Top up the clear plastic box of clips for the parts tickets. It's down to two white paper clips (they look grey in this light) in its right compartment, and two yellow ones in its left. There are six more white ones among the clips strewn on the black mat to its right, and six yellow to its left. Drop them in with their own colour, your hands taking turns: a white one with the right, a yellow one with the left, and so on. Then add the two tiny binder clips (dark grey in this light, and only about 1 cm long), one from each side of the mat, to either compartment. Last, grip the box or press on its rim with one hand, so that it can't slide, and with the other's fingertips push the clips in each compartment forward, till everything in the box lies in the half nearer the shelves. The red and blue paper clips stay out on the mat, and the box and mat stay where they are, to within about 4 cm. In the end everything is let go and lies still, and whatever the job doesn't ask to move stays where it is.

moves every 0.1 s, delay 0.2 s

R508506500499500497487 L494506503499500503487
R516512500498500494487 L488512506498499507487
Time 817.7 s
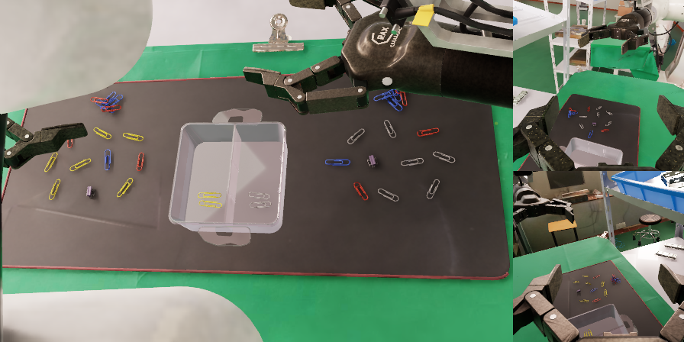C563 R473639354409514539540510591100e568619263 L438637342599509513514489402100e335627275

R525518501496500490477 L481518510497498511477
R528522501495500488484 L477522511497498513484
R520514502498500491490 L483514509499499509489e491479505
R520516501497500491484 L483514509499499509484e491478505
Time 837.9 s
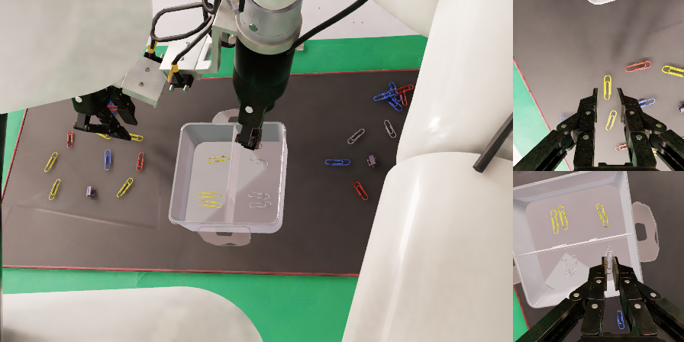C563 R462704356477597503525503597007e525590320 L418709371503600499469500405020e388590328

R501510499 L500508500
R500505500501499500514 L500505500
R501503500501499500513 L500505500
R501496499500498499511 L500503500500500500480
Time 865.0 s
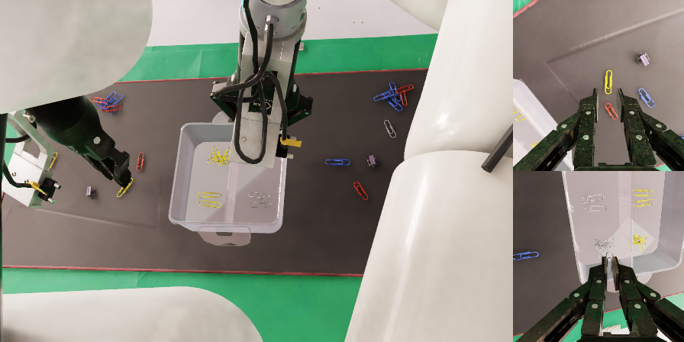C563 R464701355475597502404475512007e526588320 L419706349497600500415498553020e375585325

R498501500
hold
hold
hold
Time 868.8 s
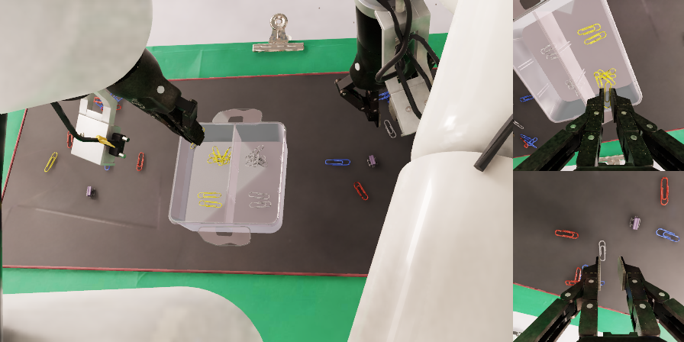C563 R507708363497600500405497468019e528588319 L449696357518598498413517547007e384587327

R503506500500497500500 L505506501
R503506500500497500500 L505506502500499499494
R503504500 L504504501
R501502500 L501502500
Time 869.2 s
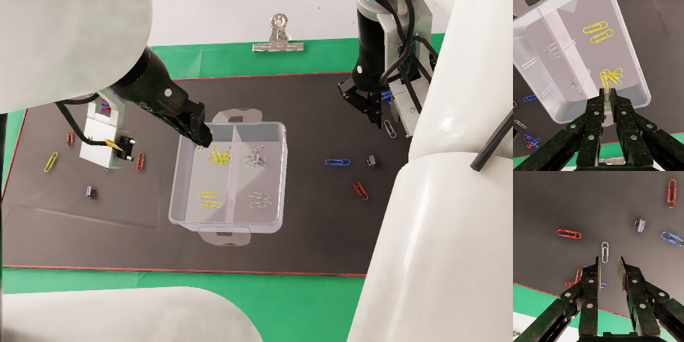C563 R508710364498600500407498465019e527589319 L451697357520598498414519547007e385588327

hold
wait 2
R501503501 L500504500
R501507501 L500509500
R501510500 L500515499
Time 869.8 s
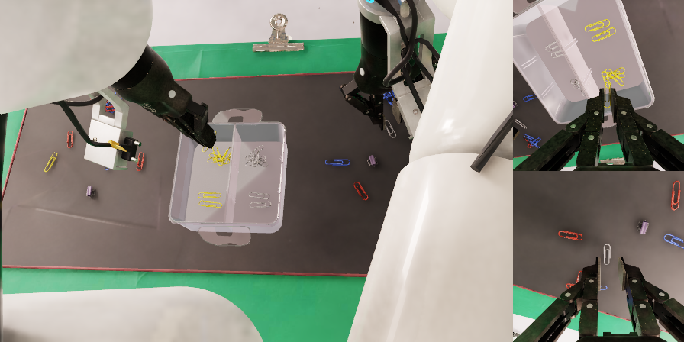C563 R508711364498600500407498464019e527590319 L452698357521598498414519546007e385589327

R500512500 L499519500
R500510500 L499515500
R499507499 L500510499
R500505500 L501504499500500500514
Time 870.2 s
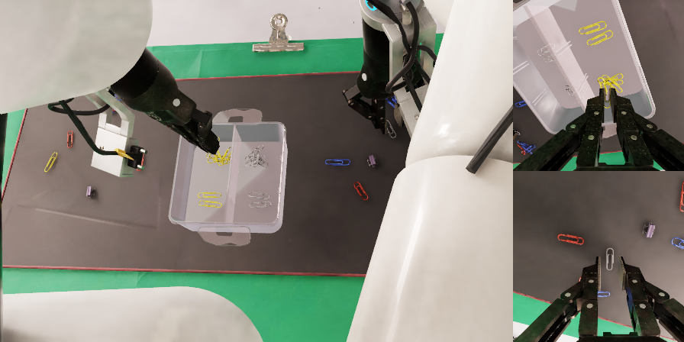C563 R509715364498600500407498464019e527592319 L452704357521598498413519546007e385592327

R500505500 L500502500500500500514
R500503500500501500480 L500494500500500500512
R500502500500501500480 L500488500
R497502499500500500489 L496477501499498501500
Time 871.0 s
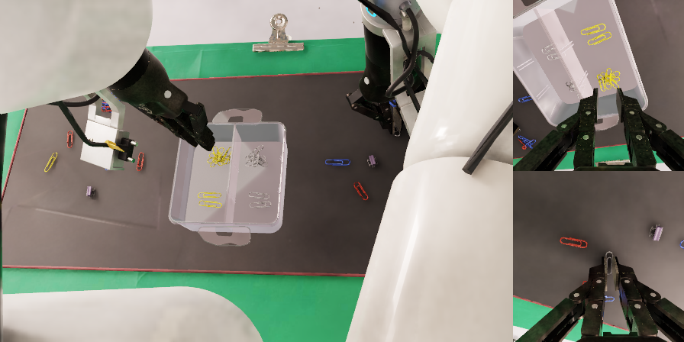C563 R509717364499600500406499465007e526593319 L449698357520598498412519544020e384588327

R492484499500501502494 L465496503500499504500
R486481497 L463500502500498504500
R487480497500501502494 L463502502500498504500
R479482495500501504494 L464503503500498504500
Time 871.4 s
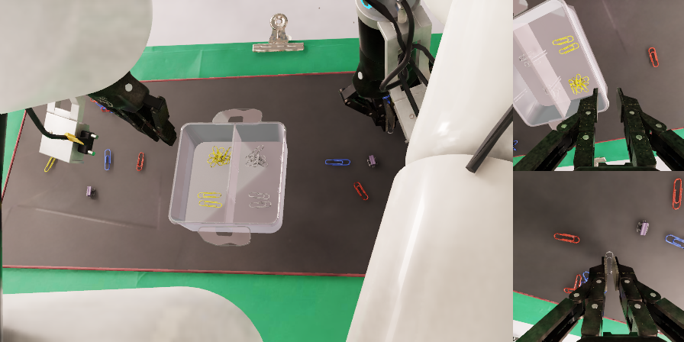C563 R507712364497600500406497466007e527590319 L436695358514599498411514543020e379585326

R471483493500501505494 L464505503500498504500
R467484492500501505494 L464506502500498503500
R466485492500500505494 L462506502500498504500
R465487491500500506494 L462507501500498504500
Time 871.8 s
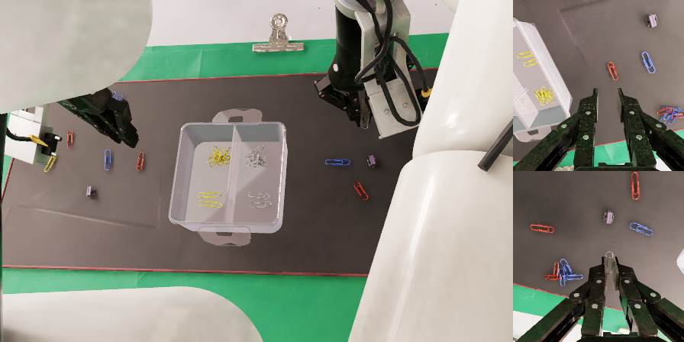C563 R497705362492600500406493468007e528586319 L423697359509600498409509541020e373585324

R465487492500501506494 L464507501500498504500
R464491493500501506494 L463508501500498504500
R464494493501500505494 L465507501499498504500
R466496492500500505494 L467507501499498503500e491496496
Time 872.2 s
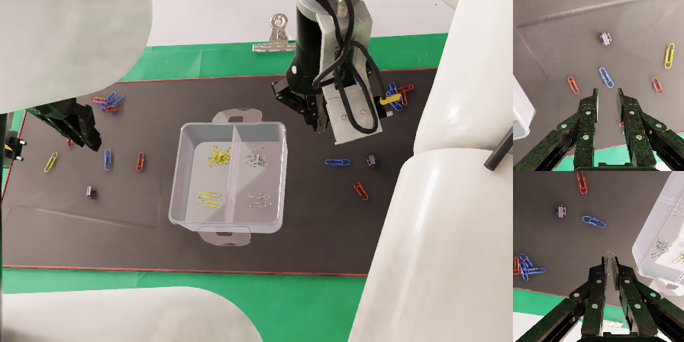C563 R484701359485599501406486469007e528584319 L409700361504600499408504539020e368585323

R477497494500500503494 L478504500e493494496
R481500496500501503494 L484502501501499501500
R482501495 L486503503501499502500
R484502496500500502494 L484505501
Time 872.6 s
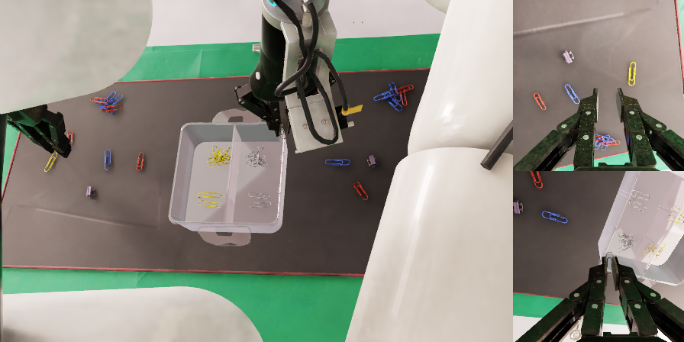C563 R472699357479598501406481470007e527584319 L398703361500600498407501538020e365585321

R486502497500500502494 L487504501500499501500
R489502497 L489503500
R492500497500500502494 L492502500
R493502498 L494504500500499501500
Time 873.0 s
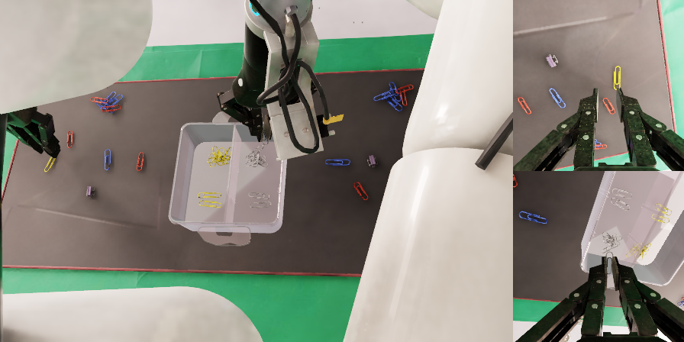C563 R467700356477597502407478471007e526585320 L393704362498600499407499537020e363585321

R496505499 L495506500
R495506499 L495506500
R495506499 L496506500500499501500
R497503499 L496504500
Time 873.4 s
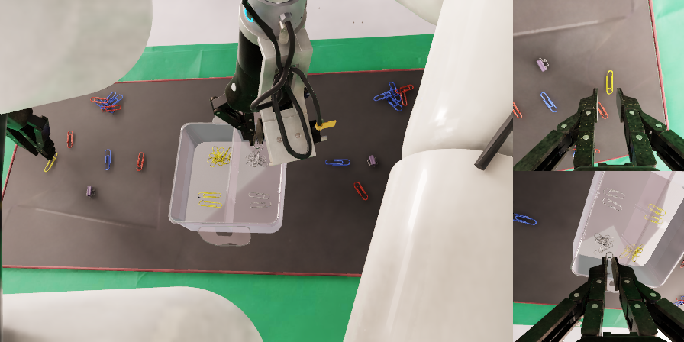C563 R464701356475597502407477471007e526586320 L391706362497600499407498536020e362586320

L498502500
hold
hold
hold
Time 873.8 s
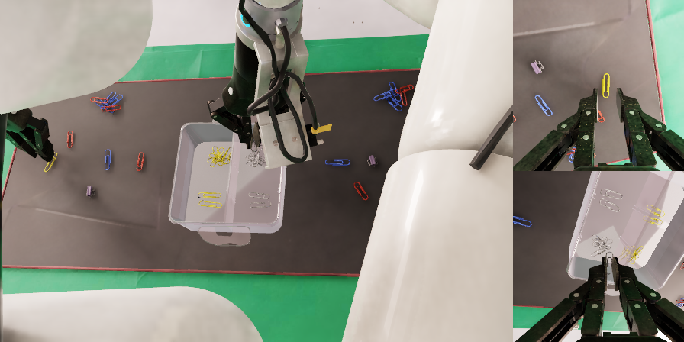C563 R463703355475597502407477471007e525587320 L390707362496600499406497535020e362587320

hold
R500505500 L501503500
R500509500 L500507499
R500516499 L500511499
R500519500 L499512499
R500515499 L499510499
R500509499 L500507499
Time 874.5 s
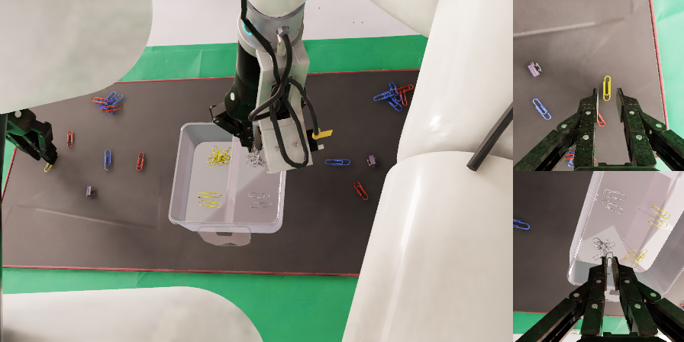C563 R463707356475597502407477471007e525589320 L390710362496600499407497535020e363588320

R499504500500500501514 L500505500
R500502500500500501513 L500505500
R501497501500501500511 L500503500500500500480
R500493500 L500502500500500500480
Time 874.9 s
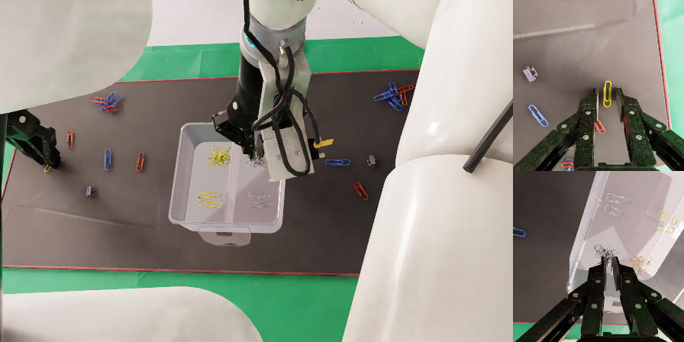C563 R463710355475597502407476471013e524592320 L390712362496600499406497535020e363590320

R501486500 L500502499500500500488
R502481499499501500500 L500501499499500500494
R510478500499502498508 L501495498499500500494
R517477499499502497508 L502488498500499499494
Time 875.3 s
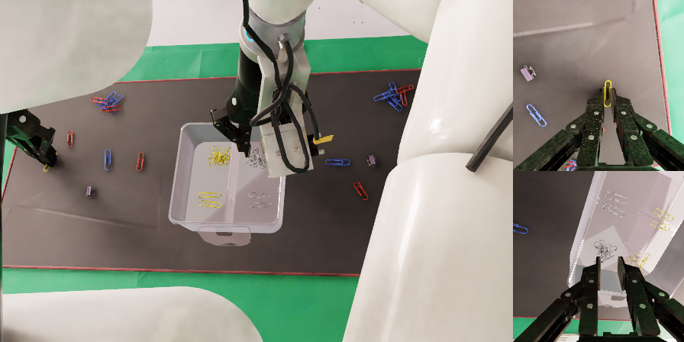C563 R463707355475597502407477472019e525590320 L389713362496600499406497535007e363590321

R525484498500501496506 L513478499500497498494
R530492498500501495500 L520472500500496497494
R521498498499501496500 L517481501
R516500499499501497500 L521488501500499498494
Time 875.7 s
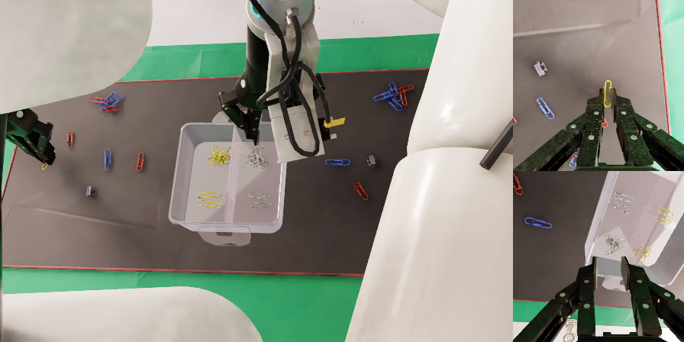C563 R470699355479598502406480474027e527584319 L392708361498600498405499532007e363588321

R516501499500501497500e506503498 L529491499500498497494
R521502499500501497500 L540489499500499496494
R514502498 L527492499500500497494
R515503498499501498500 L527492499500499497494
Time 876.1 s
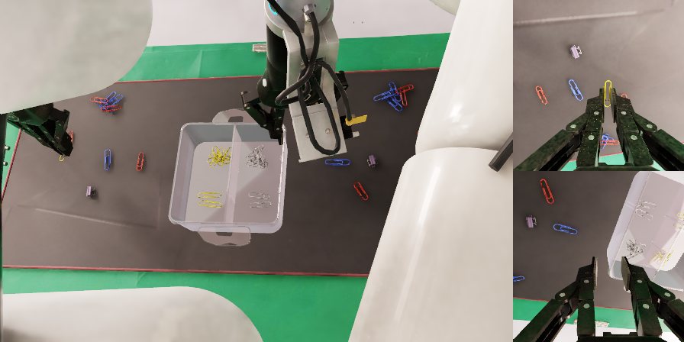C563 R478699354484599501404485475027e529583319 L402703361502600498405502530007e366585322

R517504498499501497500 L531492499500498496494
R522505498499501496500 L540490499500499495494
R515504498 L527493499
R515505498500501498500 L527493499500499497494
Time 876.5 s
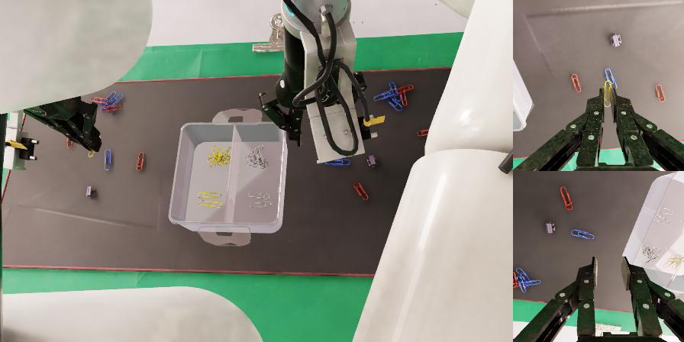C563 R484700354487599501404488476027e531584318 L413700360506600498404507527007e369584323

R517507498500501497500 L532492499500498497494
R520508498500501496500 L540490499500499496494
R513506499 L528493499500500497494
R513506499499501498500 L527496499500499497494
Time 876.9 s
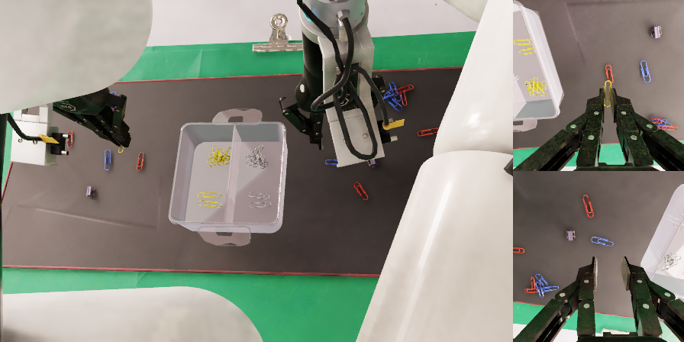C563 R490703353491600501403492477027e532584317 L425697359511599498404511525007e373583324

R515508499499501498500 L532497499500498496494
R517509498500501497500 L539497498500499495494
R514507498 L528498497499499497494
R510506499500500499500 L522500498499499498494
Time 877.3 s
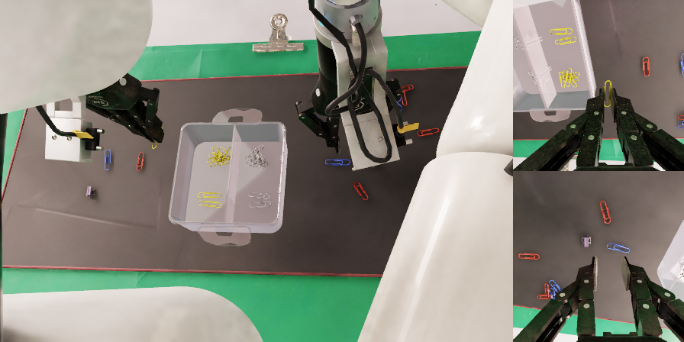C563 R496705353494600500403495478027e533585317 L437695359515599498404516523007e378583326

R509506500500501499500 L520501499499499498494
R507507499 L519502498500499498494
R506505499500501499500 L516501498500499498494
R505504499e498499501 L512501498
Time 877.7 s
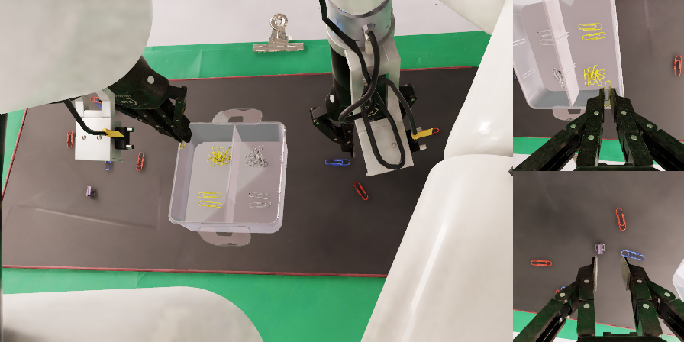C563 R499708352496600501402497479027e534586316 L445695358519598497404519521007e383584327

R504503500 L509500499
R502503500 L508502499500499499494
R501503500500500499500 L506504500
R502504499 L505506499499499499494
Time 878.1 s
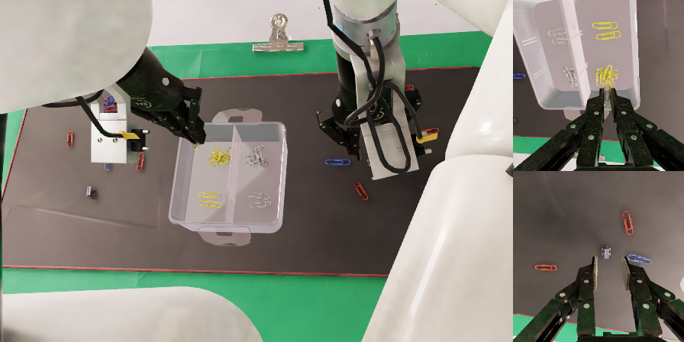C563 R501709352497600501402497479027e535586316 L449696358520598497404520520007e384584327

R501504500 L505506499
R502503500 L505504499
R501502500 L503501499e500507500
Le498506500
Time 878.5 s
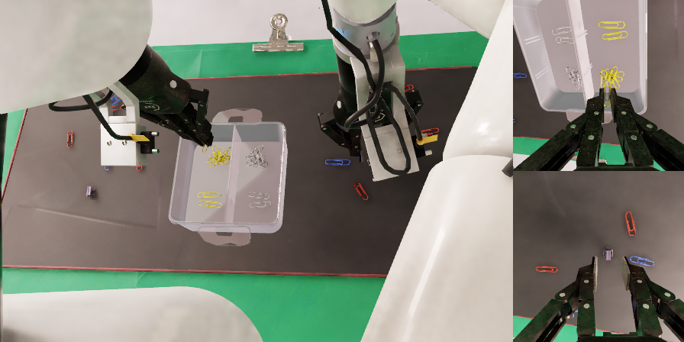C563 R502711352498600501402498479027e534587316 L451698358521598497404521519007e385586327

hold
hold
hold
hold
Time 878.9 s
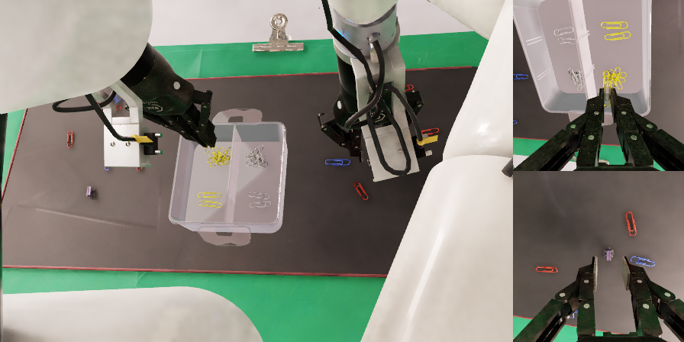C563 R502711352498600501402498479027e534587316 L452698357521598497404521519007e386588327

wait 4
R500504500500502500500 L500505500
R500507500500503500500 L500510500
R499510499499505500500 L500516500
R498511499499506500500 L499519500
R498510499500505500500 L499516500
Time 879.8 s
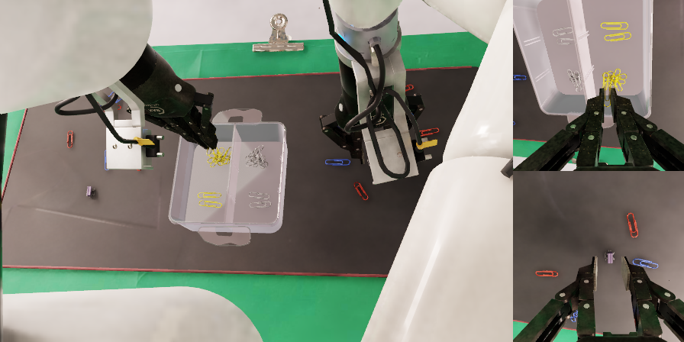C563 R502713352498600500402498482027e534588316 L452700357521598497404521519007e386589327

R499507500500503500500 L500510499
R499504500 L500505500500500500514
R498503500 L500503500500500500514
R498502499500500500473 L500497500500499500512
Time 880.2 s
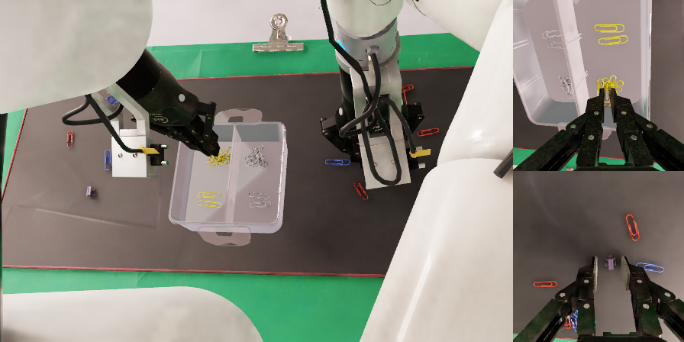C563 R502716352498600500401498488027e533590317 L451705357521598497404521518008e386592327

R499501499500500500473 L500492500
R497501499500500500482 L497482500500498501500
R498501499500500500495 L495476500499496501500
R497495499500500501495 L484476498500496502508e491487498
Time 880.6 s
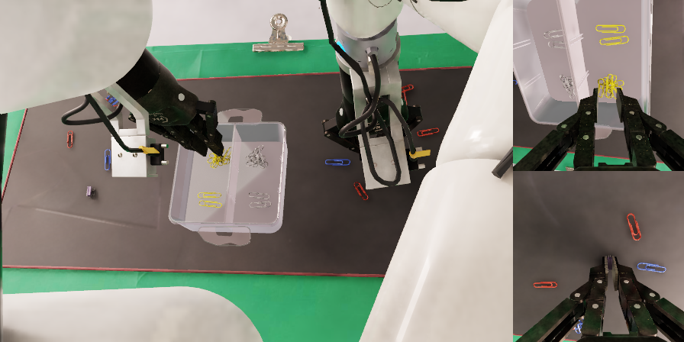C563 R502717352499600500401499489006e533591317 L451704357521598497404521517020e385591327

R497490499500501501495 L473480496500497504508
R498491500 L476489498500498504506
R493485500500501501495 L475496498500497504500
R488478499500502502495 L469501493500497504500
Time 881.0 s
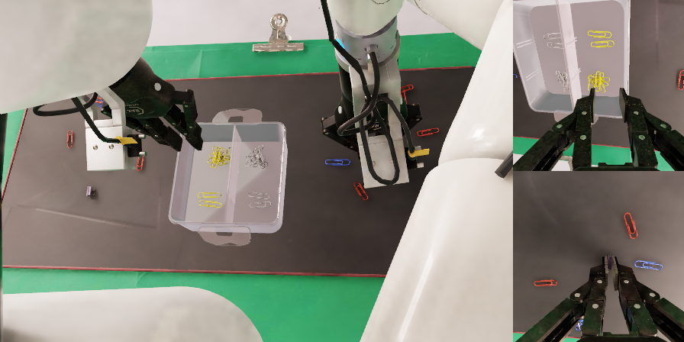C563 R502715353498600501401498490006e534589317 L445695356517598497402518512027e381586327

R489481501 L472501496500498504500
R483484501500502503495 L474502497500498504500
R474482501499502505495 L473504496500498504500
R471481504500502505495 L472505495499498504500
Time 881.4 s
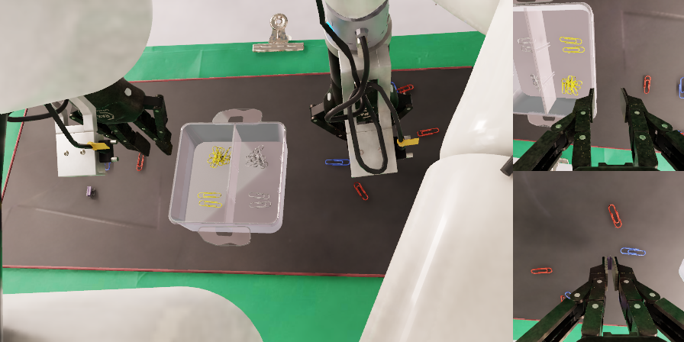C563 R498709353496600501400496492006e533586317 L435695354512599497401513509028e376584325

R470484504500502505495 L472506496500497504500
R466486503500502506495 L471508495500497504500
R469488503500502506495 L473508495500497504500
R468493503500502505495 L473509495500497504500e490496496
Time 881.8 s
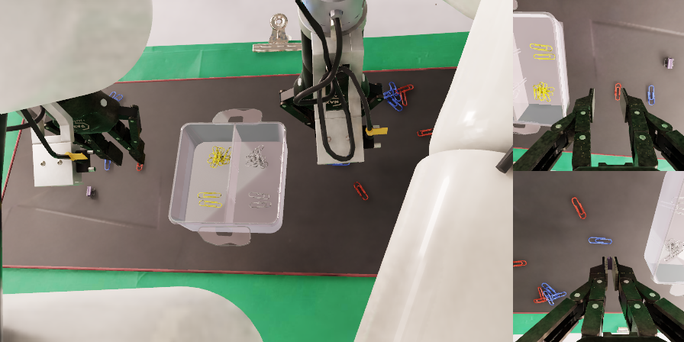C563 R487702354489599501401489495006e531584318 L424698352507600497400507506028e372584324

R467496504500502505495 L475510494500498504500e490496496
R466496503500501506495 L477507496500497503500
R480498501499501504495 L486504499
R484500500499501503495 L488505499500499502500
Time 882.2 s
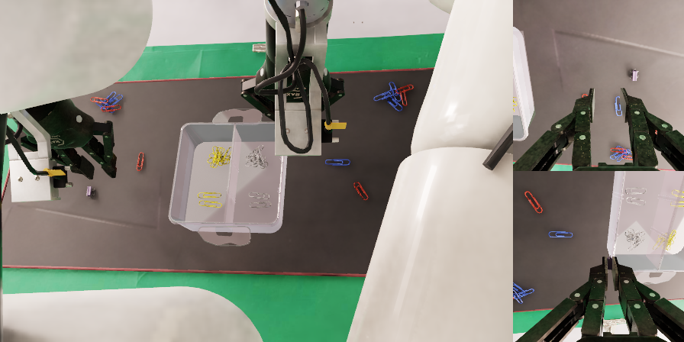C563 R474699356482598502402482498006e527584319 L414701350501600497400501502028e368583323

R484502500500501502495 L489507498500499502500
R483502500500501502495 L490507497
R486502500500501502495 L491506497500498501500
R489502501 L493505498
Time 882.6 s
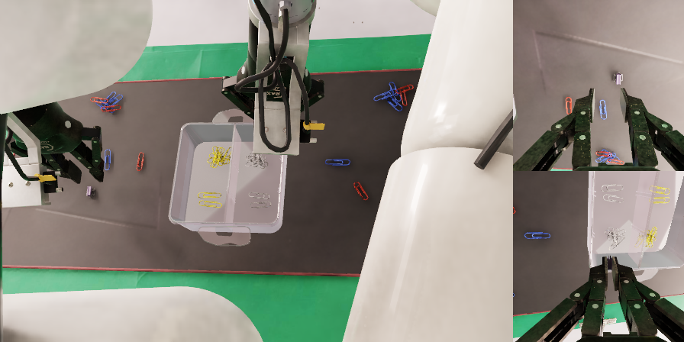C563 R468700357478597502402478500006e525585320 L409703350499600498400499500028e366584322

R492501500 L495504498
R493502500500500502495 L496504499500499501500
R494504500e500509500 L497506499
R495506500499501501495 L498507499
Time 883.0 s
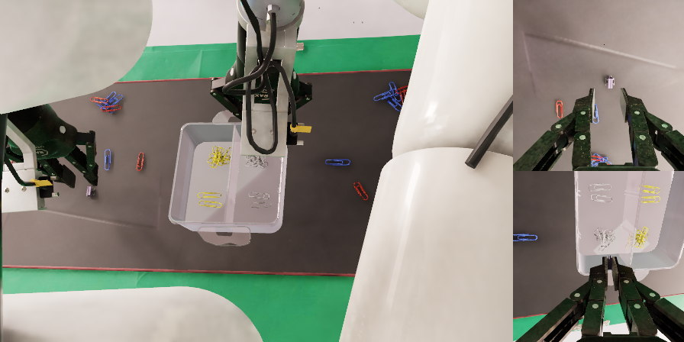C563 R465701358476597502403476501006e524586320 L407705350498600498400498498028e364584321

R496505499 L499506499
R497502498 L499503499
R498500499
hold
